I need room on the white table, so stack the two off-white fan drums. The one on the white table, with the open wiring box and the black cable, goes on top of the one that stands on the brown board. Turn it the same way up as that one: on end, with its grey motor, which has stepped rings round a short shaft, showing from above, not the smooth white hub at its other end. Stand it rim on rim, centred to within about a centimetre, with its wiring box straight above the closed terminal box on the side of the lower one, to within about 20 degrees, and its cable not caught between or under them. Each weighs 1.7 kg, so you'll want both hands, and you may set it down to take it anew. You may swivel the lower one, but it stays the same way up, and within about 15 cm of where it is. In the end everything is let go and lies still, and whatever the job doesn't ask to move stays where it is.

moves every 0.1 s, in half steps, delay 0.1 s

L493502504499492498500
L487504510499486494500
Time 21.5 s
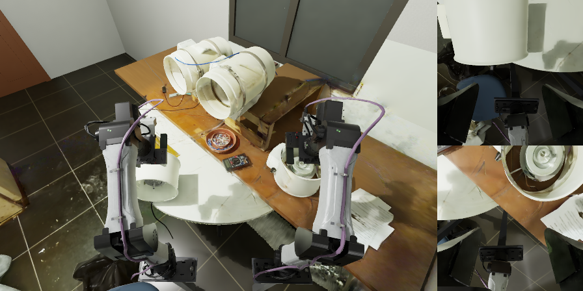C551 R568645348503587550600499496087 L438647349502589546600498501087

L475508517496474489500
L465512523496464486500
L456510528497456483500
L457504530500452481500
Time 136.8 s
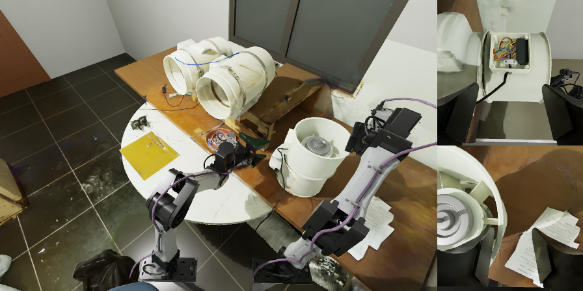C551 R621643361531564570592499460053 L545663378581500559500400500087

R463412501522486487500 L501508502
R463412501522486487500 L501508502
R467418503521486488500 L501508502
R472444507516488493500 L501508502
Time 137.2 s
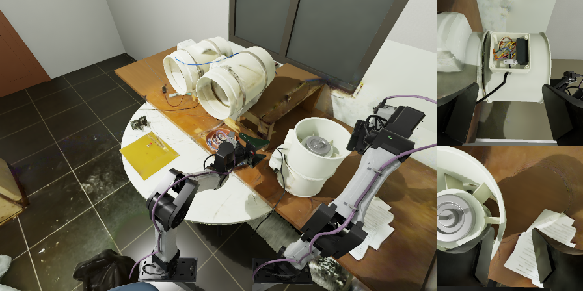C551 R619636360534560573592497460053 L545662378581500559500400500087

R480480514509488499500 L501508502
R489510516501492506500 L501508502
R496516516499494505500 L501506502
R501518513 L501506502
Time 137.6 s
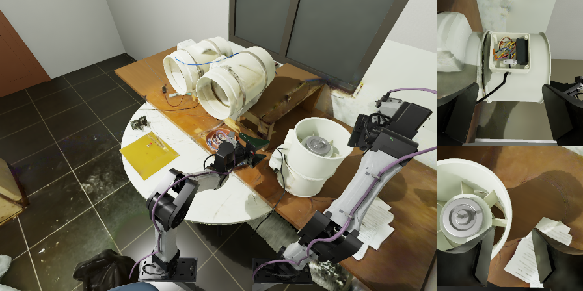C551 R616629359532554578593496464053 L545662378581500559499400500087

R505516509 L501506502
R507516508 L501506502
R506512506 L501506502
R502508503 L501506502
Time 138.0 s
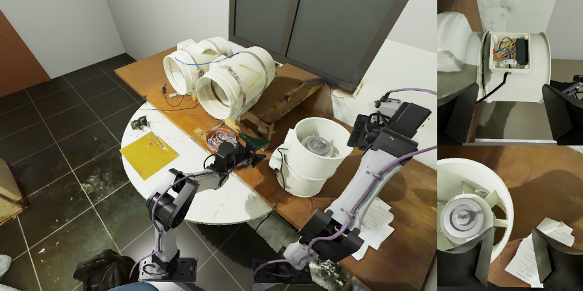C551 R617631360531555578593498465053 L545663378581500559499400500087

L501506502
hold
hold
hold
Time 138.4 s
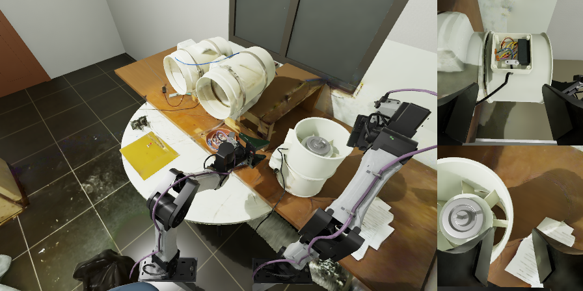C551 R617631360531555577593498465053 L545663379581500559500400501087

hold
hold
hold
hold
R502496499
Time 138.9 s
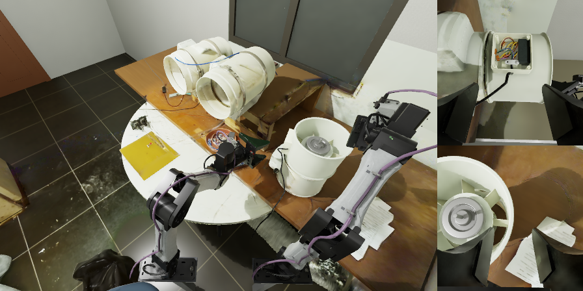C551 R617632361530556577594498465053 L545663379581500559500400501087

R502496499
R502496499
R502496499
R502496499
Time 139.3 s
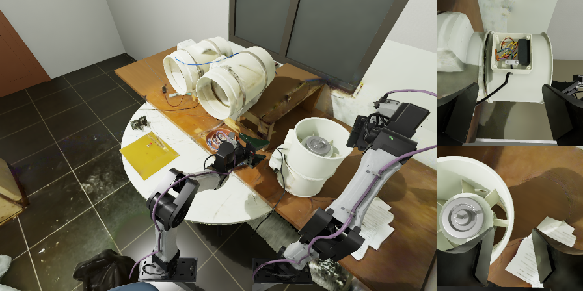C551 R617632361530556577594498465053 L545663379581500559500400501087

R502496499
R502496499
